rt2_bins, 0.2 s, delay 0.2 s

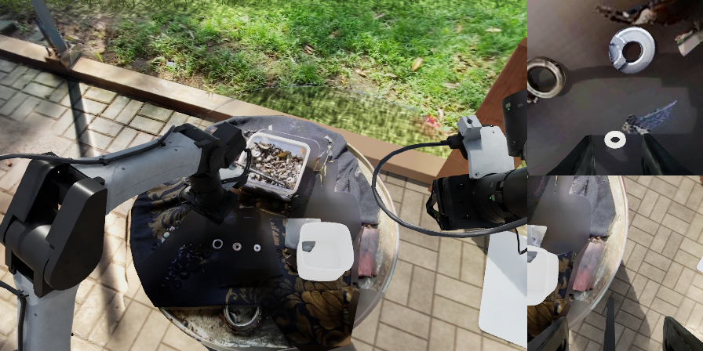R 280 -282 258, 41 5 -91, 16 -99 2, 59. L 357 113 13, -2 0 -100, -48 -88 0, 31. Camera 19 -24 696, 55 4 -83, 8 -100 0

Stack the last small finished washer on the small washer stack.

0 128 128 128 128 128 128 99 129 128 127 128 129 128 243
